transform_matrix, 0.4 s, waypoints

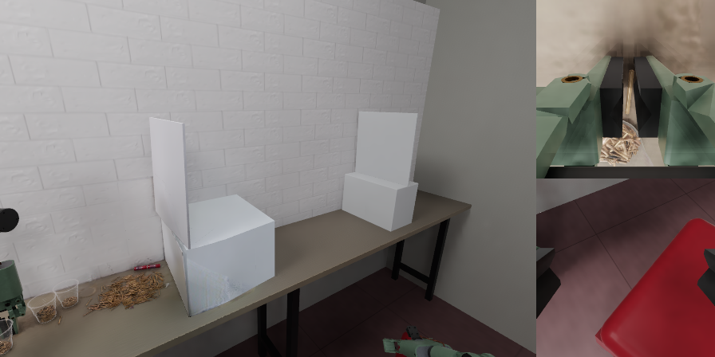R 739 -423 -144, 75 0 -66, 2 -100 2, 75. L 632 713 15, 1 1 -100, 61 -79 0, 7. Base. Camera 89 2 609, 96 1 -29, 1 -100 0
right matrix: 0.657 0.021 0.754 0.739 0.027 -1.000 0.005 -0.423 0.754 0.017 -0.657 -0.144; gripper: 0.075
left matrix: 0.790 0.613 0.013 0.632 0.613 -0.790 0.011 0.713 0.017 -0.001 -1.000 0.015; gripper: 0.007
base: 0.000 0.000 0.000

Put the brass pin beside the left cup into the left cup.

right matrix: 0.656 0.022 0.754 0.739 0.027 -1.000 0.006 -0.423 0.754 0.017 -0.657 -0.144
left matrix: 0.789 0.614 0.010 0.633 0.614 -0.789 0.009 0.713 0.013 -0.001 -1.000 0.017; gripper: 0.000
